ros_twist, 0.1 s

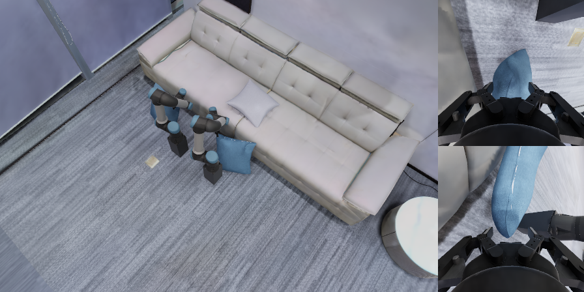R 295 -76 336, -30 -51 -81, -72 -44 54, 85. L 276 511 317, -22 27 -94, -97 -4 22, 85. Camera -813 -1030 2933, 35 30 -89, 64 -76 0

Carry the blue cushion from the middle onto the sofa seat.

right_twist: {linear: {x: 0.024, y: 0.047, z: 0.242}, angular: {x: 0.04, y: -0.04, z: -0.26}}
right_gripper: {position: 0.085}
left_twist: {linear: {x: 0.027, y: -0.033, z: 0.180}, angular: {x: -0.02, y: 0.00, z: 0.02}}
left_gripper: {position: 0.085}
